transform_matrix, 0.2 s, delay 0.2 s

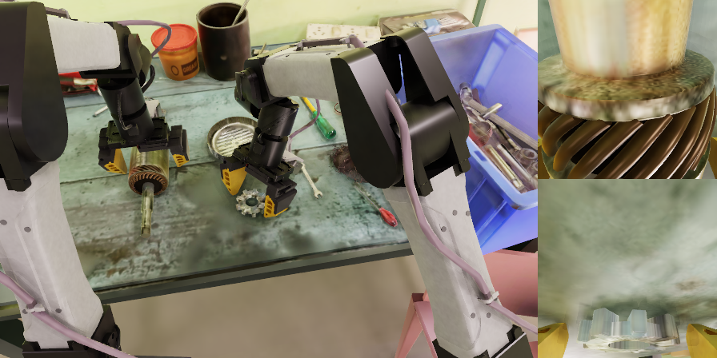R 303 56 14, -37 27 -89, -62 -78 1, 74. L 366 250 35, -2 0 -100, 18 -98 0, 94. Camera -79 2 561, 62 4 -79, 3 -100 -2
right matrix: 0.694 -0.620 -0.367 0.303 -0.557 -0.785 0.273 0.056 -0.457 0.015 -0.889 0.014; gripper: 0.074
left matrix: 0.983 0.183 -0.020 0.366 0.183 -0.983 0.000 0.250 -0.019 -0.003 -1.000 0.035; gripper: 0.094

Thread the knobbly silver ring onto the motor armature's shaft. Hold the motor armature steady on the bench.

right matrix: 0.692 -0.622 -0.367 0.303 -0.558 -0.783 0.274 0.056 -0.458 0.016 -0.889 0.014; gripper: 0.070
left matrix: 0.983 0.183 -0.016 0.366 0.183 -0.983 0.000 0.251 -0.016 -0.003 -1.000 0.036; gripper: 0.090
